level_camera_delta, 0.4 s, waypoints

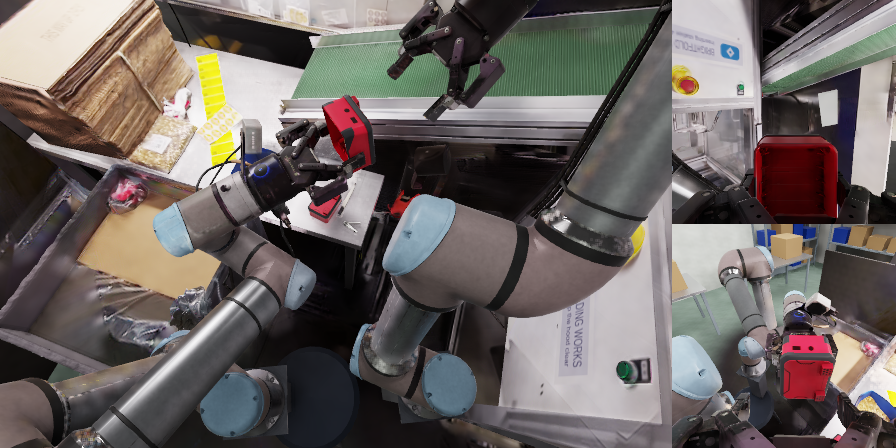R 96 352 372, -63 70 -33, -46 0 89, 88. L 15 421 355, 88 -14 46, -46 1 89, 75. Camera 998, -2 90 44, 100 2 0

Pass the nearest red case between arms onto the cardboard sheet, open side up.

R499501500500500500500 L443590600482470523460
